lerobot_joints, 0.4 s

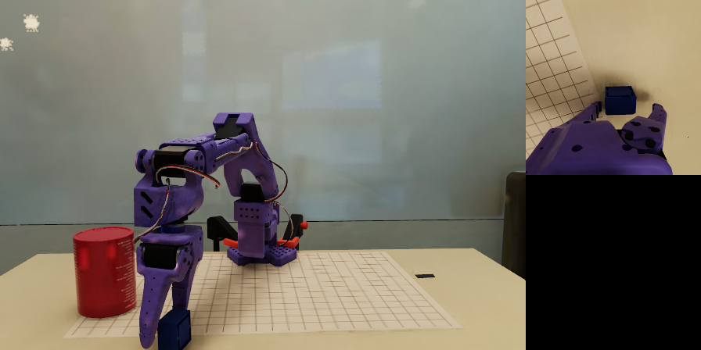R joints 14 36 -29 80 6, 259 -65 23, 3 -2 -100, 98 -19 4, 54. Camera 659 58 216, -99 -8 -12, -8 100 -1
{"j1.pos": 14.1, "j2.pos": 36.4, "j3.pos": -29.4, "j4.pos": 80.3, "j5.pos": 6.0, "grip.pos": 47}

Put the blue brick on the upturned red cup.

{"j1.pos": 13.0, "j2.pos": 40.1, "j3.pos": -35.2, "j4.pos": 82.5, "j5.pos": 6.0, "grip.pos": 0}
